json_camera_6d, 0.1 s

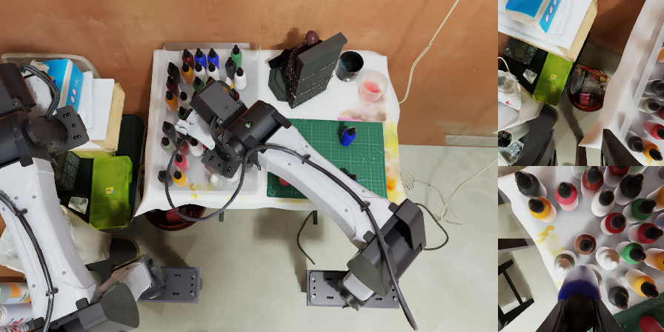R -62 -22 755, -32 14 94, 46 -84 28, 20. L -338 -64 673, -19 -15 97, 92 -38 12, 31. Camera 897, 0 -31 -95
{"right": {"position": [-0.062, -0.022, 0.755], "rotation": [-0.829, -0.522, -0.199, 0.462, -0.841, 0.284], "gripper": 0.020}, "left": {"position": [-0.338, -0.064, 0.673], "rotation": [-0.348, -0.914, -0.210, 0.919, -0.376, 0.117], "gripper": 0.031}}

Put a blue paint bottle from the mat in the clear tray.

{"right": {"position": [-0.086, -0.018, 0.764], "rotation": [-0.854, -0.487, -0.184, 0.428, -0.858, 0.282], "gripper": 0.000}, "left": {"position": [-0.338, -0.064, 0.673], "rotation": [-0.348, -0.914, -0.209, 0.919, -0.376, 0.117], "gripper": 0.030}}
